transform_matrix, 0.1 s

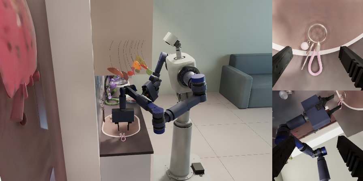R 312 129 203, 57 81 -17, -43 11 -90, 52. L 476 306 52, 0 -4 -100, -100 1 0, 58. Camera 534 1778 871, -9 -93 -34, -100 10 0
right matrix: 0.704 -0.426 0.568 0.312 -0.582 0.111 0.805 0.129 -0.406 -0.898 -0.170 0.203; gripper: 0.052
left matrix: -0.014 -1.000 -0.004 0.476 -0.999 0.014 -0.044 0.306 0.044 0.004 -0.999 0.052; gripper: 0.058

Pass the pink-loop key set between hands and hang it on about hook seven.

right matrix: 0.703 -0.431 0.565 0.310 -0.581 0.111 0.807 0.128 -0.411 -0.895 -0.172 0.202
left matrix: -0.014 -1.000 -0.005 0.476 -0.999 0.014 -0.044 0.306 0.044 0.004 -0.999 0.052
